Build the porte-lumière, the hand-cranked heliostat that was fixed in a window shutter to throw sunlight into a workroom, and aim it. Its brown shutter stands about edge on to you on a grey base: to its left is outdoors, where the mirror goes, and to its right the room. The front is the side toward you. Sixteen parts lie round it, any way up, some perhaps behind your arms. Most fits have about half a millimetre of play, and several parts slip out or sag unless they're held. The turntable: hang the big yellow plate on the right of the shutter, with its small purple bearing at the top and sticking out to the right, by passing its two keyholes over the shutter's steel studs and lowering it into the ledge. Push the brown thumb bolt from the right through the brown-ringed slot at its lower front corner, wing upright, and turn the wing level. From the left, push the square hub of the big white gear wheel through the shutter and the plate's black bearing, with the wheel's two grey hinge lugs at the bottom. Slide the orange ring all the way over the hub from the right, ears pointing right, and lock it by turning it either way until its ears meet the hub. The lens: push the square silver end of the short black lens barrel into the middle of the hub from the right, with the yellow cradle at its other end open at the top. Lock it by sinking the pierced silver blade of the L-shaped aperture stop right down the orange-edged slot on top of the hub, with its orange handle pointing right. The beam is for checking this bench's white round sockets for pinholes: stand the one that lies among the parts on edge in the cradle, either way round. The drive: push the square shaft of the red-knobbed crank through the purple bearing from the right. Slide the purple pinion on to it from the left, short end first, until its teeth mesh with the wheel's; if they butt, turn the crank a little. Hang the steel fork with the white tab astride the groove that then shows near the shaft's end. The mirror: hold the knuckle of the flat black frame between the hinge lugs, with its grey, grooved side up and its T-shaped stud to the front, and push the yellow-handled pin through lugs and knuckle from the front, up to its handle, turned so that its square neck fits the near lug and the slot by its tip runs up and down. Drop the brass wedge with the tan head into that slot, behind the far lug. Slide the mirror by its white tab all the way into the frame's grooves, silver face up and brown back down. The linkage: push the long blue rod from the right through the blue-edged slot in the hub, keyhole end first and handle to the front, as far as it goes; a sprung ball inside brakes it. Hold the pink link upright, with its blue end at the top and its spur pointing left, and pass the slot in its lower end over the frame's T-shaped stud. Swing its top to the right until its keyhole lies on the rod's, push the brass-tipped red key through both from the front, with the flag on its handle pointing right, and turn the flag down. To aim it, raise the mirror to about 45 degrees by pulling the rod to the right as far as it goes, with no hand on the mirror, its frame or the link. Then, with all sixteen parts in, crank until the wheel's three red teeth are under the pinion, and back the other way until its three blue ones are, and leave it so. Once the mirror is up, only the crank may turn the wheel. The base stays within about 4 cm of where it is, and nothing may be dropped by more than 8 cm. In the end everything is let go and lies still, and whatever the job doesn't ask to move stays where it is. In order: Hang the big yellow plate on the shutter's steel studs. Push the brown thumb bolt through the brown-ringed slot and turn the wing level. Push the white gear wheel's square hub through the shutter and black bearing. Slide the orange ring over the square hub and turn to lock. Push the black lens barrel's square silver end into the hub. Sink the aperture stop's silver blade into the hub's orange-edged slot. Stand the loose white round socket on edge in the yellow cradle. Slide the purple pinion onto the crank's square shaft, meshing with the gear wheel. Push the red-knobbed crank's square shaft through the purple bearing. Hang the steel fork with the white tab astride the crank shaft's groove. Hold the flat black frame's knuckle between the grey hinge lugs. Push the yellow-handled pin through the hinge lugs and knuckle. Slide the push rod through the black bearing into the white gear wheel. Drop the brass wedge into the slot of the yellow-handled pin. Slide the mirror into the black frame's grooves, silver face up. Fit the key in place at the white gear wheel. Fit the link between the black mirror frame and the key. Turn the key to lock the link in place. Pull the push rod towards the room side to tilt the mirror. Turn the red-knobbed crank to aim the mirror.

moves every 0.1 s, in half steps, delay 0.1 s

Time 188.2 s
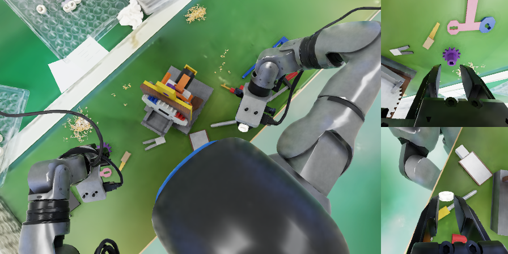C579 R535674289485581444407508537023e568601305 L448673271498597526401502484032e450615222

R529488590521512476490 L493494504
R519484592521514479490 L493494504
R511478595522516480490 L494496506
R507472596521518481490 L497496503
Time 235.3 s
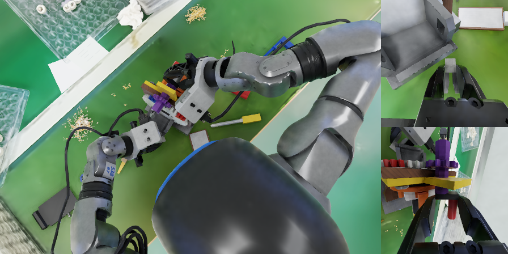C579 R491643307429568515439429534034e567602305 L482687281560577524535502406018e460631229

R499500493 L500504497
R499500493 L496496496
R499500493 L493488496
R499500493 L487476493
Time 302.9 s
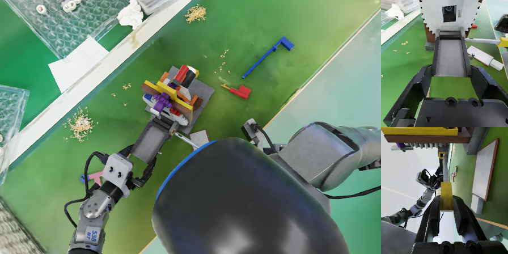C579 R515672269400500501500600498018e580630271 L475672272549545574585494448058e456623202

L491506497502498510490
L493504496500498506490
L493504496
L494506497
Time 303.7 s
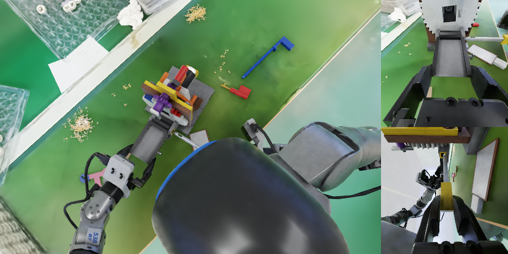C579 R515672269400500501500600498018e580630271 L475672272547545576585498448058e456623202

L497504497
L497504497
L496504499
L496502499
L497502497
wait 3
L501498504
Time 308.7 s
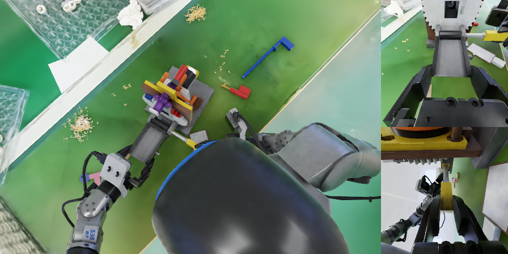C579 R504670275400504501504600495018e578633266 L474673272550547573585493447058e456624203

R486502509
R485502510499500499490
R485500510
R482500510
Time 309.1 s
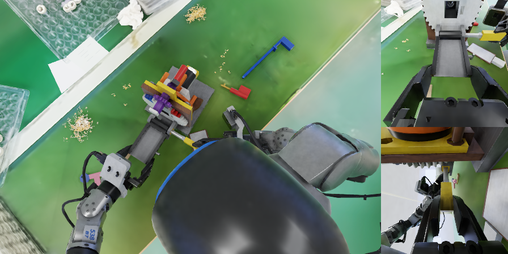C579 R503670276400504500504600496018e577634266 L474673272550547573585493447058e456624203

R500500500
R500500500
hold
hold
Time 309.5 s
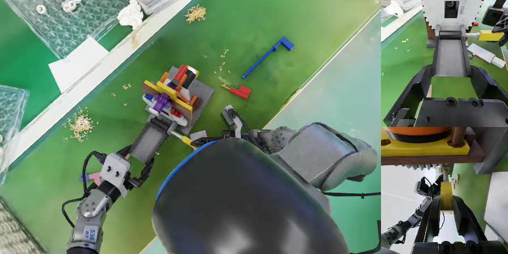C579 R502670276400505499505600496018e577634267 L474673272550547573585493447058e456624203

hold
R494500503
R490502507
R490502507
R487502510
R485498513500502500490
R487496516500506500490
R487492521501510501490e493508485
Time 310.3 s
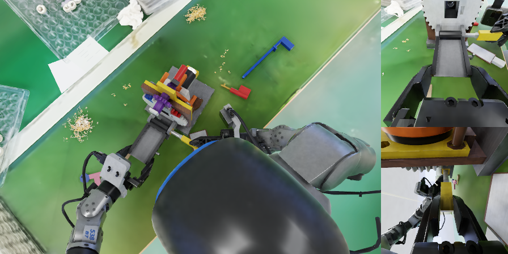C579 R501670277400505499505600495018e576635267 L474673272550547573585493447058e456624203

R487490524501510501490e493508485
R490492524504506501490
R488490527509502506490
R485490527509500508490
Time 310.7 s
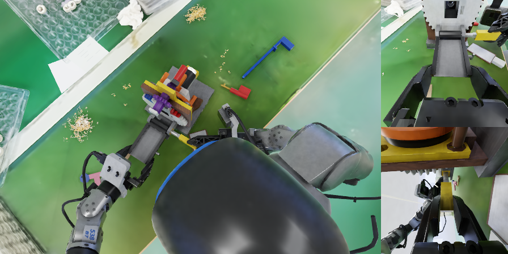C579 R500670277400505500505600494018e575635265 L474673272550547573585493447058e456624203

R489490523507502507490
R489488523504504504490
R485488527504508501490
R483488528504512501490
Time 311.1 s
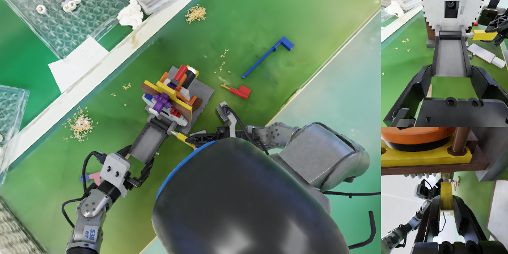C579 R499670278400505499505600495018e574636266 L474673272550547573585493447058e456624203

R482486533506516506490
R485486533506512508490
R488486533506508508490e487510496
R490486530506508506490e487508496
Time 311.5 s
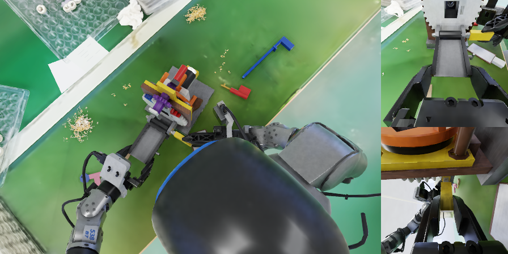C579 R497670279400506501506600495018e573637266 L474673272550547573585493447058e456624203

R495486526506506506490
R496486524506506506490
R496486524506508506490
R496486524506508506490
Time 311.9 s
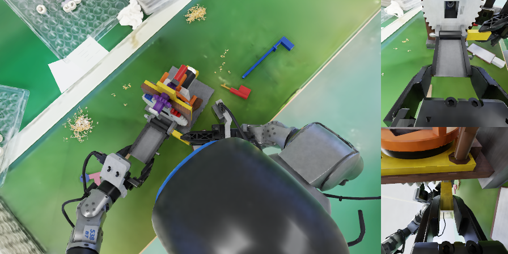C579 R496670280400506501506600494018e572638265 L474673272550547573585493447058e456624203

R496486521506508506490
R496486521506508506490
R496486521506508506490
R496488521504508507490
R493490521504508507490
R492492520503508508490
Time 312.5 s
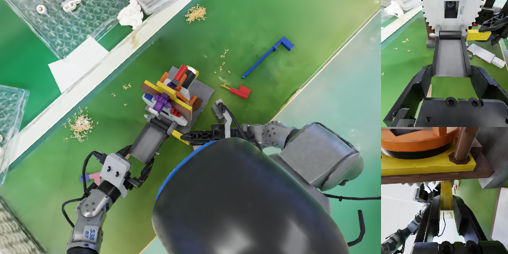C579 R496670280400506501506600494018e572638265 L474673272550547573585493447058e456624203

R492494520503508508490
R495494517503506506490
R496494516506506503490
R496494516507504501490
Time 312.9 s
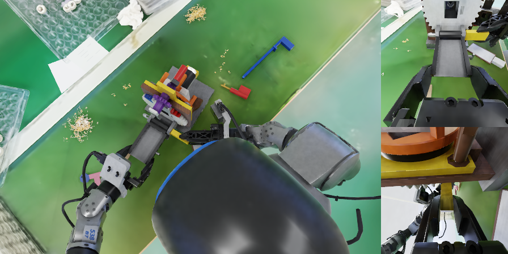C579 R495670280400504502504600494018e571638265 L474673272550547573585493447058e456624203

R496492516511502500490
R496492516507502504490
R496492516503504508490
R497492514503506508490
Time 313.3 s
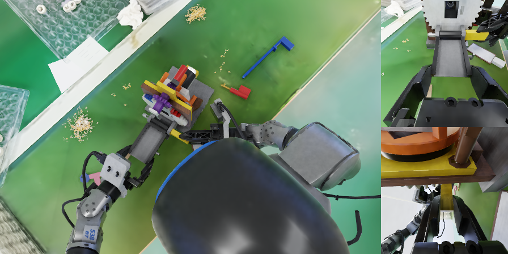C579 R495671280400504501504600495018e571638266 L474673272550547573585493447058e456624203

R497492514506506506490
R497492514509508503490
R497492514509508503490
R496492516506508503490
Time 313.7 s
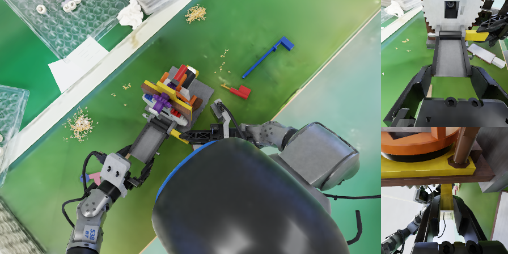C579 R495671280400504502503600496018e571639265 L474673272550547573585493447058e456624203

R495492517503506503490
R490492518503506503490
R485492521501504504490
R487492521501504504490
R489492520501506504490
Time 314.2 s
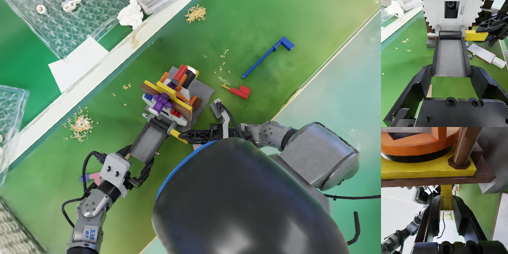C579 R495671281400504502504600496018e571639265 L474673272549547573585493447058e456624203

R500500500500500500490
hold
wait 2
R497498500500500500514 L499500501500500500514
R496498499499500499510 L499500501499500499508
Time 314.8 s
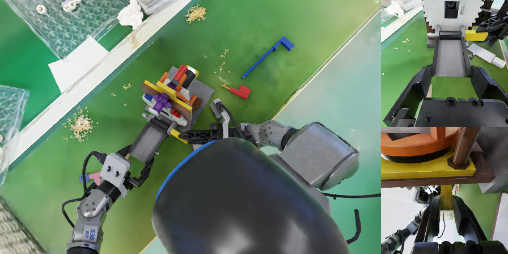C579 R495671281400504501504600496019e571639266 L474673272549547573585493447059e456624203

R497498497499500499507 L499500501499500499506
R497498489 L504494504
R517498489 L496486493
R535500490 L487478482
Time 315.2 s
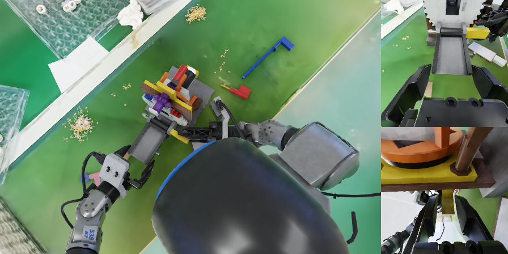C579 R495670282400504503504600497027e571638266 L473674271549548573585492448066e456623202

R547496490 L483474475
R547494492 L484472473
R555498512506500494500 L481476482494500503500
R561502529513500484500 L479478490487500507500
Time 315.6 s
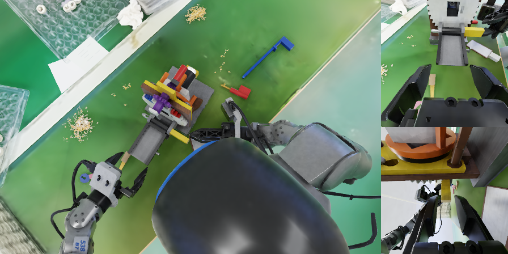C579 R503671281400505503505600497027e576635266 L469670266548549572585492448066e455619199

R547502529513500484500 L486486497487500507500
R547500532515500481500 L487490499483500509500
R556504540520500477500 L486490500476500513500
R553504538518500479500 L484490502479500513500
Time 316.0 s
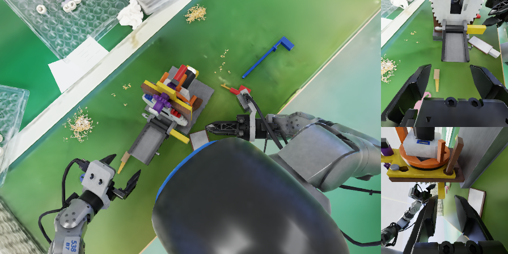C579 R512671287401516503516599507027e581630268 L466668265545558567585493449066e454614199

R551504542520498477500 L489492497476500516461
R557504545524498473500 L489492497473500519461
R546504536520498477500e514478503 L490492499479502516475
R546504539522496474500e511480503 L491502497478502517494
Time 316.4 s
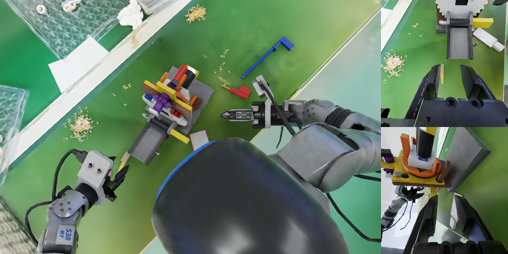C579 R522671295404528506529594519027e585624271 L463666266539572558586495449030e452610201

R554506548525494469500 L486508497475502523500
R547508535518496473500 L490506499482504519500
R546508539520498474500 L487524499478502520500
R554510550524498470500 L483536503472502523500
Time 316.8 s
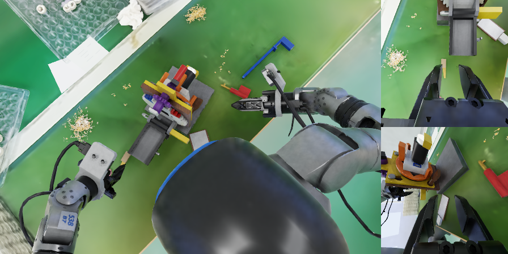C579 R528672301409540507540586532027e587620272 L462666266532582548586496448028e451609204

R546508542520498474500 L484528504479500519500
R550510546521500473500 L479538499476498521500
R556512555525498471500 L482548504475498523500
R550510546522500474500 L485538507480500520500
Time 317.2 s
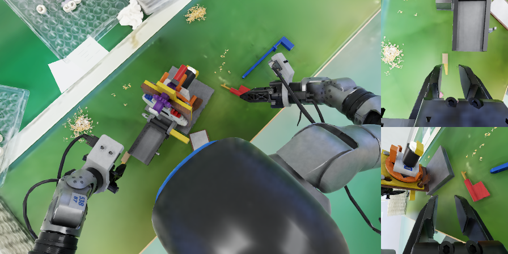C579 R535673308415551511550575543027e588617275 L461672267525590535585497448028e450611211

R553510549522500474500 L482530502487498516500
R559508557525500471500 L487526504496498510500
R554510550521500473500 L492518509499500507500
R554506553522502474500 L492510506
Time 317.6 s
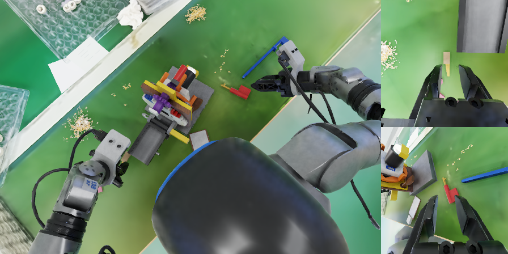C579 R542674316422560517559561554027e588615277 L461678267519594528585498448028e450614216

R560506559527502473500 L493502504
R557504553524502476500 L493500504
R563504553524502473500 L493500504
R568502559527502470500 L493500504
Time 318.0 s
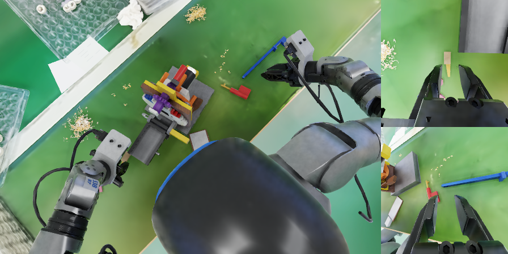C579 R550676324430566525565546561027e587614279 L460679267518594528585499448028e450615217

R560502550524502473500 L496500504
R566500550522502472500
R568500550524502470500
R568500547522502472500e496508504
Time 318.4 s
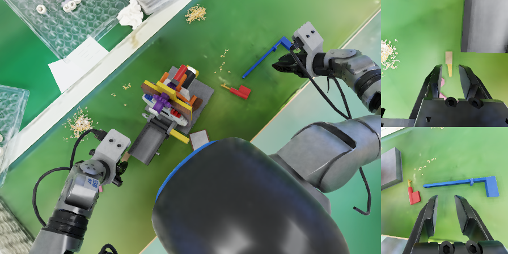C579 R558676332439571534569528567027e587614280 L460679267517595528585500448028e450615217

R561502538518502476500e496510501
R557500531514502477500
R554500528513504479500
R545498522510504482500
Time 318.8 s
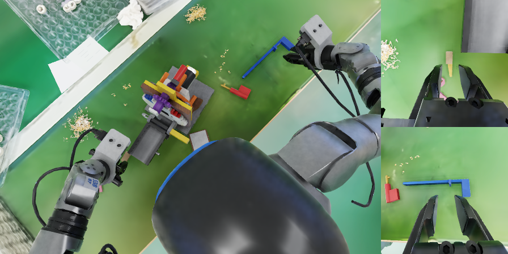C579 R565677337447574541570512570027e586616281 L459679268517595528585500448028e450615217

R541498521510504484500
R537498517507504487500
R530504515506504489500
R526510514503504489500
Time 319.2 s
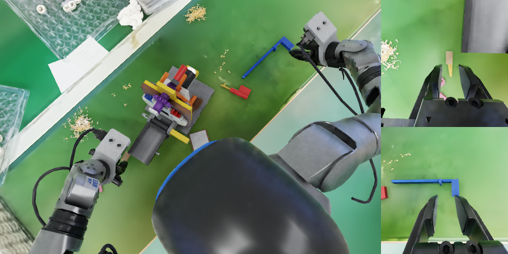C579 R569676340451574545571504571027e585616282 L459679268517595528585500448028e450615217

R523516511501504490500
R524518507500504489500
R524514501498504490500
R523508497497504492500
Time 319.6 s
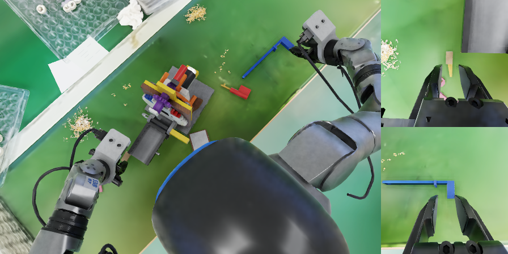C579 R570678343453575547571501571027e584618284 L459679268517595528585500448028e450615217

R520506497497504494500
R517504500499504496500
R517504500499504496500
R513502498
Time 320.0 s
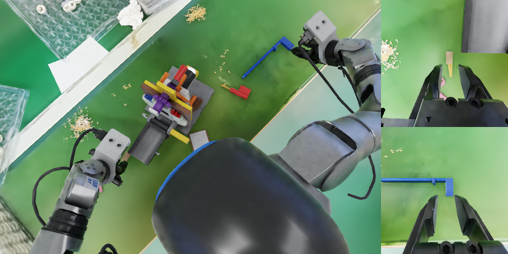C579 R571678342454575547571500570027e583618284 L459679268517595528585500448028e450615217

R508500500
R504500501
R504498501
hold
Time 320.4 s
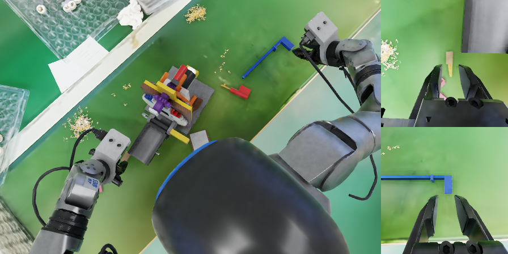C579 R572679342455576546571500570027e583618284 L459679268517595528585500448028e450615217

hold
hold
hold
hold
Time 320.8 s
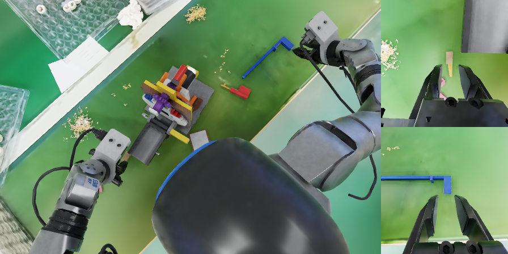C579 R572679342455576547572499570027e583618284 L459679268517595528585500448028e450615217

R499510507500500497500 L500508503
R496520513 L503518506
R496528513501500496500 L503526506
R499534504500498494500 L503530503
R497534503499498493500 L501528504
